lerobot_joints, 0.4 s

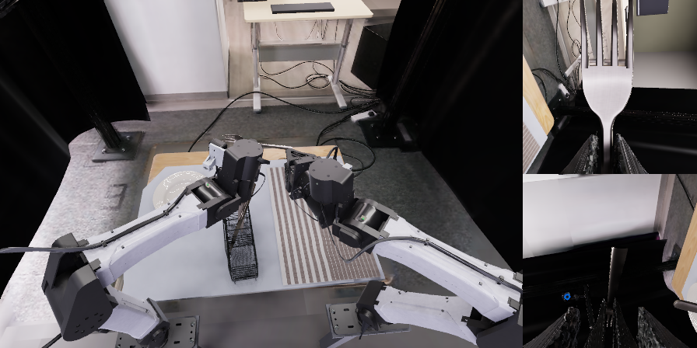R joints 46 59 53 -7 30 103, 300 -87 344, 94 26 -20, -22 6 -97, 38. L joints -50 85 71 -3 -38 -94, 370 1 332, 95 -19 -23, 21 -15 97, 13. Camera -125 11 815, 63 -4 -78, -8 -100 -1
{"right_j1.pos": 46.4, "right_j2.pos": 58.7, "right_j3.pos": 53.1, "right_j4.pos": -7.3, "right_j5.pos": 29.7, "right_j6.pos": 103.1, "right_grip.pos": 40, "left_j1.pos": -50.0, "left_j2.pos": 85.5, "left_j3.pos": 71.4, "left_j4.pos": -2.9, "left_j5.pos": -37.7, "left_j6.pos": -94.4, "left_grip.pos": 14}

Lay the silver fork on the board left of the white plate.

{"right_j1.pos": 38.4, "right_j2.pos": 48.9, "right_j3.pos": 45.6, "right_j4.pos": -7.0, "right_j5.pos": 21.3, "right_j6.pos": 97.4, "right_grip.pos": 44, "left_j1.pos": -40.8, "left_j2.pos": 78.1, "left_j3.pos": 67.8, "left_j4.pos": -13.3, "left_j5.pos": -22.5, "left_j6.pos": -86.8, "left_grip.pos": 0}
